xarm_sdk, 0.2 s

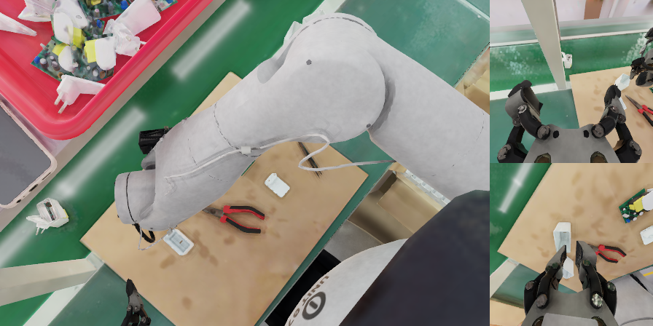R 404 8 83, 13 -11 -99, -66 -76 0, 16. L 355 249 184, 96 -13 -26, -14 -99 0, 120. Camera 232 -3 898, 13 -15 -98, -76 -65 0
right.set_servo_cartesian([403.8, 8.3, 83.1, 180.0, -9.7, -40.9])
right.set_gripper_position(115)
left.set_servo_cartesian([355.1, 249.3, 184.5, -179.4, -75.0, -8.4])
left.set_gripper_position(850)

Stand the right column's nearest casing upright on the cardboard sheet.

right.set_servo_cartesian([396.9, -35.0, 107.0, 179.8, -10.4, -45.4])
right.set_gripper_position(120)
